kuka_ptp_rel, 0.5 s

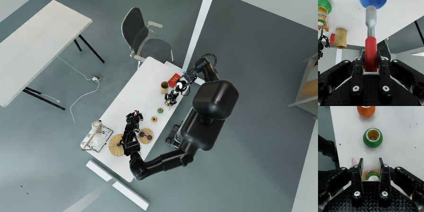R joints 64 -40 -20 93 57 -8 -9, 290 -123 84, 15 54 -83, 97 -23 3, 37. L joints -79 47 9 -80 98 -5 -29, 446 130 261, 37 -70 -61, 89 45 2, 26. Camera 147 261 1297, 16 -25 -95, -85 -53 0

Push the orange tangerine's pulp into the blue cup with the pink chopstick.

R: PTP_REL {A1 2.24, A2 -5.78, A3 -4.05, A4 -2.39, A5 -6.58, A6 4.41, A7 -8.63}
R: GRIP(35.5)
L: PTP_REL {A1 0.17, A2 -1.17, A3 -0.07, A4 3.03, A5 -0.16, A6 0.15, A7 -1.31}
L: GRIP(5.9)
